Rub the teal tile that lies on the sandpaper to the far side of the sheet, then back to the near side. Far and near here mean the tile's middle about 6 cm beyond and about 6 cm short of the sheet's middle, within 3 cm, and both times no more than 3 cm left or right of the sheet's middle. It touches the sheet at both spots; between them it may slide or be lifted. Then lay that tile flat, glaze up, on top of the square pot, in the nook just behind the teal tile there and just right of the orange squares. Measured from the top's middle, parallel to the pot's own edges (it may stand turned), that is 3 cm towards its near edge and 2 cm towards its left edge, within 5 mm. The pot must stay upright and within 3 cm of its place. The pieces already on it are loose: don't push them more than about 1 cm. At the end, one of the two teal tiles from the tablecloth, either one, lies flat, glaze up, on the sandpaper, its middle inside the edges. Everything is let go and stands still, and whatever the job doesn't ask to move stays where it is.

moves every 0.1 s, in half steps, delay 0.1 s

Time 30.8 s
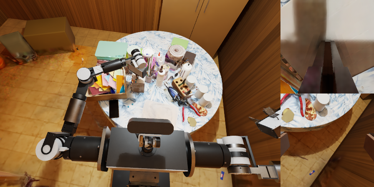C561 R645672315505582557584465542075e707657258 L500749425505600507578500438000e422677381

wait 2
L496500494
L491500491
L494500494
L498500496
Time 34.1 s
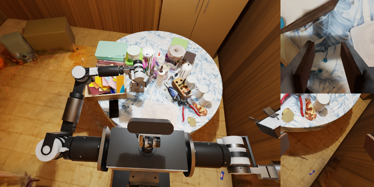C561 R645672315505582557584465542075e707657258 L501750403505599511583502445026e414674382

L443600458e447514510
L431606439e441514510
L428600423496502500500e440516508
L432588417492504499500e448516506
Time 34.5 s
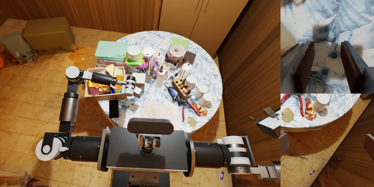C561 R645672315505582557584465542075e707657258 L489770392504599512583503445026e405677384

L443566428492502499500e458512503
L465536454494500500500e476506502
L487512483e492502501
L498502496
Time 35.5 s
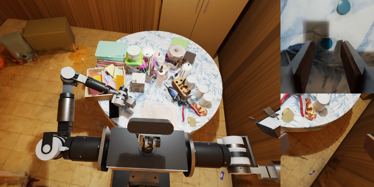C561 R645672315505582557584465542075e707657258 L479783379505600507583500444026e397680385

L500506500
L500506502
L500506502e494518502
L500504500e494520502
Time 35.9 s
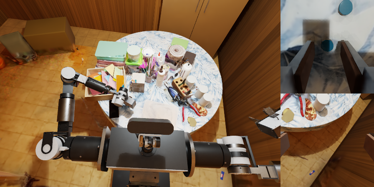C561 R645672315505582557584465542075e707657258 L479784379505600507583500444026e397681385

L502504500
L500504500
L500506500
L500506502
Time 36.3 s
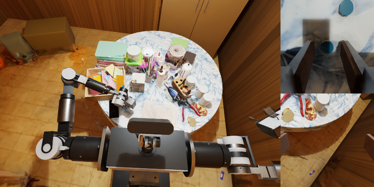C561 R645672315505582557584465542075e707657258 L479785379505600507583500444026e397684386

L500504502
L500504500e494516502
L500504500e494520502
L502506500
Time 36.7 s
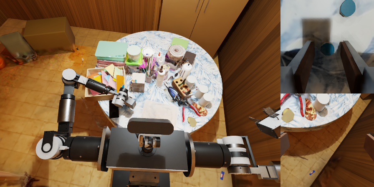C561 R645672315505582557584465542075e707657258 L479786379505600507583500444026e397685386

hold
hold
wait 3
L502500500500500500495
L504502500500500500495
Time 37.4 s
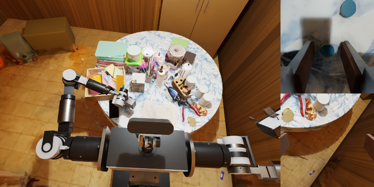C561 R645672315505582557584465542075e707657258 L479786380505600507583500444024e397686386

L502502500500500500492
L500500500500500500492
L500500500500500500492
L500500500500500500493
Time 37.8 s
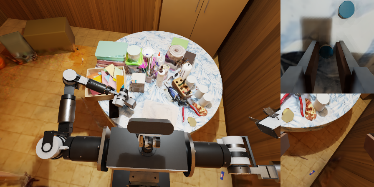C561 R645672315505582557584465542075e707657258 L480787379505600507583500444013e397687386

L500500500500500500495
L500500500500500500495
L500500500500500500495
L500500500500500500495
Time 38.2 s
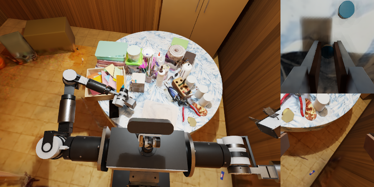C561 R645672315505582557584465542075e707657258 L480787379505600507583500444012e397686386

L500488500500500500506
L500476500
L500476502
L500488502e494504500
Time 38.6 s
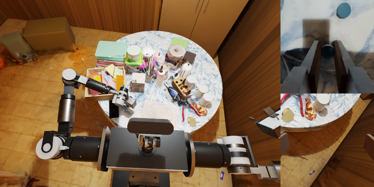C561 R645672315505582557584465542075e707657258 L480783379505600507583500444012e397685386

Le494510500
hold
hold
hold
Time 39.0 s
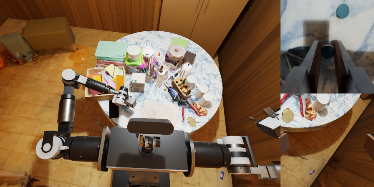C561 R645672315505582557584465542075e707657258 L480783379505600507583500444012e398685386

L520500499e520498501
L572502493e578488496
L629502481e639476484
L662502462e676474465
L669502448e679478447
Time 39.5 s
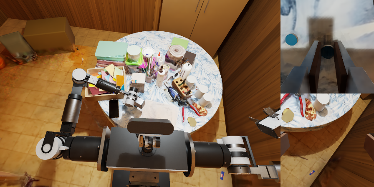C561 R645672315505582557584465542075e707657258 L500783377505600507583500444012e416682383

L642502444e648484441
L589502459e591492457
L533502484e533498484
L504500496
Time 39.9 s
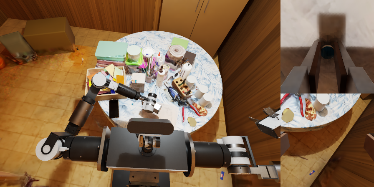C561 R645672315505582557584465542075e707657258 L525783367505600507583500444012e444679373

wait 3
L500502500
L500504500
L500506500
L500506500e494524506
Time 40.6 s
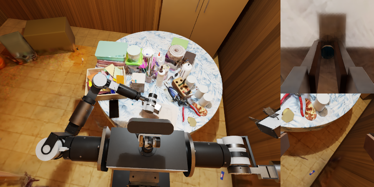C561 R645672315505582557584465542075e707657258 L525784367505600507583500444012e444680373

L500504500e493528509
L502506498
L502506500
L500506500
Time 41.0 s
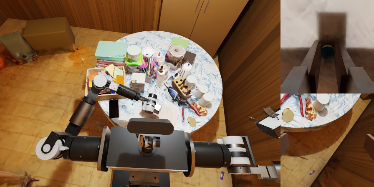C561 R645672315505582557584465542075e707657258 L525785367505600507583500444012e443684374

L500506500
L500504500e492522507
L500504498e492526507
L500504498
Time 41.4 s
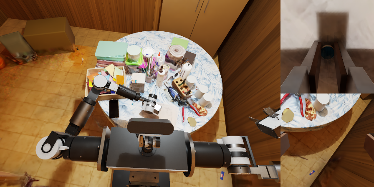C561 R645672315505582557584465542075e707657258 L525786367505600507583500444012e443686375

hold
hold
hold
L500500500500500500514
L500500500500500500514
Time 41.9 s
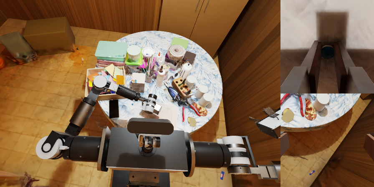C561 R645672315505582557584465542075e707657258 L525786367505600507583500444021e443687375

L500500500500500500505
hold
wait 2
L500488500
L500476500
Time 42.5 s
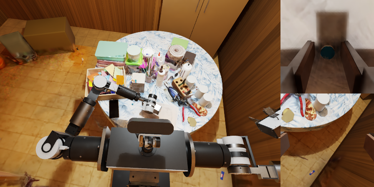C561 R645672315505582557584465542075e707657258 L525785367505600507583500444026e442686375

L500486500
L500486498500500500540
L498476496500500500540e490502505
L498472496500500498524e488502505
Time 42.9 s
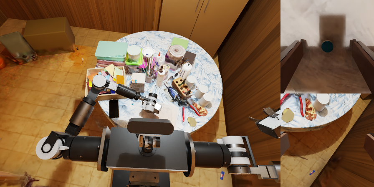C561 R645672315505582557584465542075e707657258 L525781367504600507583500444058e442685375

L500474494500500498509
L498474496
L498474496
L498472498
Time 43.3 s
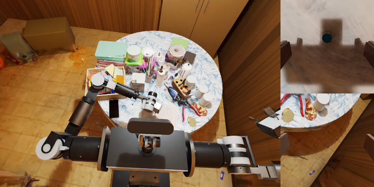C561 R645672315505582557584465542075e707657258 L525776366505600507583500444074e440683376

L498480498
L500494500
Le500510502
hold
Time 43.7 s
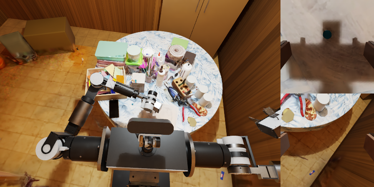C561 R645672315505582557584465542075e707657258 L524772366505600507583500444074e440681376

hold
hold
hold
hold
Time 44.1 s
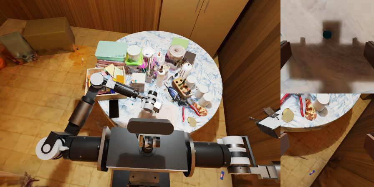C561 R645672315505582557584465542075e707657258 L524772366505600507583500444074e440682376

hold
hold
hold
hold
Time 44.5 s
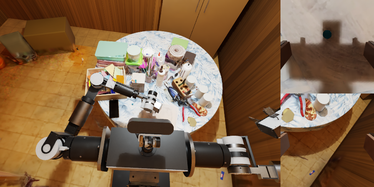C561 R645672315505582557584465542075e707657258 L524772365505600507583500444074e440682376

hold
hold
hold
hold
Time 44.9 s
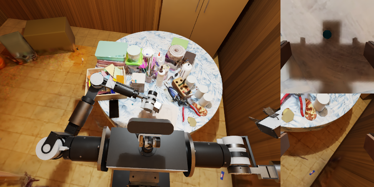C561 R645672315505582557584465542075e707657258 L524772365505600507583500444074e440682376

hold
hold
hold
hold
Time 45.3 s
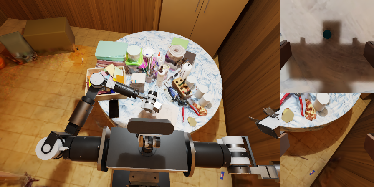C561 R645672315505582557584465542075e707657258 L524772365505600507583500444074e440682376

done
